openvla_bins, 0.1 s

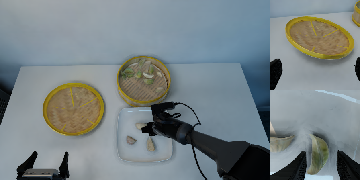R 99 167 748, 4 28 96, 99 -14 0, 42. L -289 225 589, -1 -66 76, 100 4 4, 99. Camera 773, 0 -46 -89

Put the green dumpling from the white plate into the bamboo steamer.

128 129 129 128 128 128 108 128 128 128 128 128 128 255
